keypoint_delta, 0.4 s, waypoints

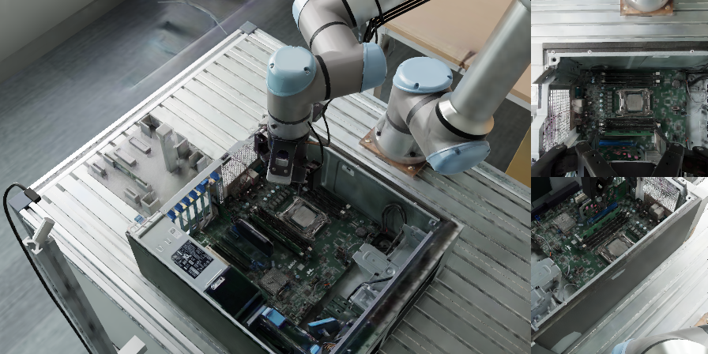R 42 987 696, 0 100 -1, 75 0 -66, 77. Camera 1153, 0 81 58, 100 0 0

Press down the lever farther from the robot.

R506468498496499505505499496
